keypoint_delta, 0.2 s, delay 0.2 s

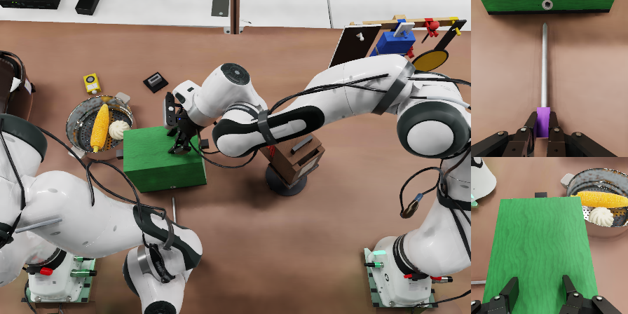R -189 891 457, -56 83 -8, -14 0 99, 57. L -182 1082 177, -8 84 54, 99 0 14, 16. Camera 1105, 1 91 42, 100 -1 0

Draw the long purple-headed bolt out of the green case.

R507526497506502499506505490 L501503500483500497515499502
